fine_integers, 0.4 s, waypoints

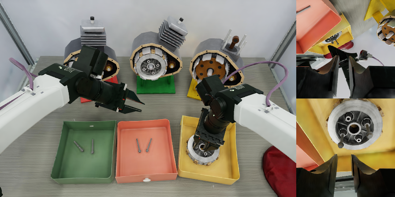R 290 -167 93, 17 2 -99, -37 -93 -8, 23. L 371 40 187, 29 -55 -78, 81 -29 50, 18. Camera 4 0 709, 60 1 -80, 2 -100 0
28961,-16738,9253,-30194,5908,-2459,2326,37071,4023,18668,21000,12993,-674,1770

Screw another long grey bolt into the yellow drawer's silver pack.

29750,-16605,9508,-30107,5747,-2962,2344,37057,4017,18654,21003,12991,-684,1814
